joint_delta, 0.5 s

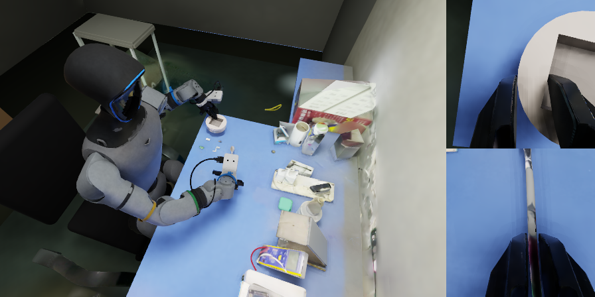R joints -59 -2 56 38 15 18 47, 253 125 32, -10 73 -68, 99 13 -1, 8. L joints 20 26 54 -30 17 67 -70, 124 359 65, 58 7 -81, 14 -99 1, 20. Camera 341 -273 782, -16 54 -82, 96 29 1

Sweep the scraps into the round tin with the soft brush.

R500499494497503493498492 L500500500500500500500480
